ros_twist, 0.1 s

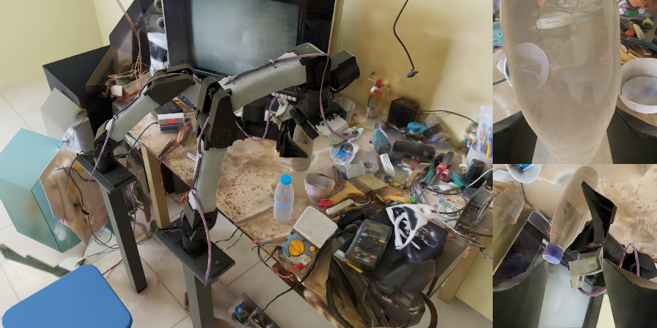R 382 -282 271, 36 13 -92, -91 26 -32, 60. L 462 -222 100, 49 -87 -5, -87 -49 -4, 64. Camera -392 -822 894, 54 55 -64, 71 -70 0

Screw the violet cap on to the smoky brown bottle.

right_twist: {linear: {x: 0.003, y: -0.003, z: 0.000}, angular: {x: 0.00, y: 0.00, z: 0.00}}
right_gripper: {position: 0.060}
left_twist: {linear: {x: 0.001, y: -0.002, z: -0.021}, angular: {x: 0.00, y: 0.00, z: 0.00}}
left_gripper: {position: 0.023}
